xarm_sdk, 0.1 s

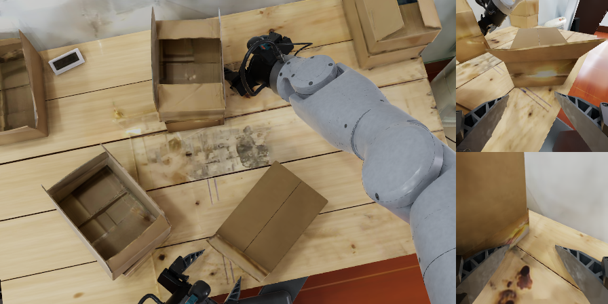R 589 -92 25, 64 41 -65, 54 -84 0, 78. L 189 27 31, 53 -58 -61, -74 -67 0, 78. Camera 147 19 1071, 23 -5 -97, -20 -98 0
right.set_servo_cartesian([589.0, -91.6, 25.0, 179.8, -49.4, 33.0])
right.set_gripper_position(849)
left.set_servo_cartesian([189.1, 27.3, 31.4, -179.6, -52.3, -48.0])
left.set_gripper_position(850)

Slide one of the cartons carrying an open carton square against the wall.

right.set_servo_cartesian([586.1, -83.7, 22.9, 180.4, -48.9, 33.8])
right.set_gripper_position(850)
left.set_servo_cartesian([189.2, 27.4, 31.4, -179.7, -52.3, -47.9])
